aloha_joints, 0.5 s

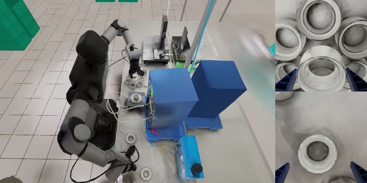R joints -25 -107 63 -86 42 -46 -4, 252 -520 75, 14 23 -96, 86 -50 0, 89. L joints -80 84 -91 -127 -99 -65 -109, 275 257 79, 0 0 -100, -71 -71 0, 70. Camera 320 -664 1143, -1 57 -82, 100 2 0
[-1.392, 1.462, -1.593, -2.224, -1.729, -1.132, -1.897, 0.68, -0.437, -1.874, 1.094, -1.502, 0.735, -0.795, -0.063, 0.87]

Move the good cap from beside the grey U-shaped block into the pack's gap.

[-1.363, 1.457, -1.599, -2.217, -1.763, -1.108, -1.907, 0.28, -0.436, -1.874, 1.095, -1.501, 0.734, -0.795, -0.064, 0.88]
